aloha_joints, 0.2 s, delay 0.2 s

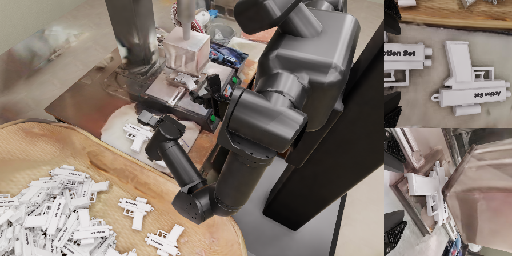R joints 23 -3 27 -110 -11 5 -63, 361 -203 126, 73 -55 -40, -59 -80 1, 57. L joints -9 20 -27 -101 76 54 65, 396 128 30, 38 3 -93, 6 -100 -1, 82. Camera -15 549 975, 28 -51 -81, -88 -48 0
[-0.155, 0.351, -0.465, -1.761, 1.334, 0.939, 1.131, 1.00, 0.397, -0.047, 0.473, -1.917, -0.197, 0.079, -1.099, 0.69]

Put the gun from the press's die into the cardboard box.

[-0.135, 0.368, -0.393, -1.874, 1.473, 1.012, 1.270, 1.00, 0.252, -0.095, 0.422, -1.917, -0.393, 0.208, -1.121, 0.70]
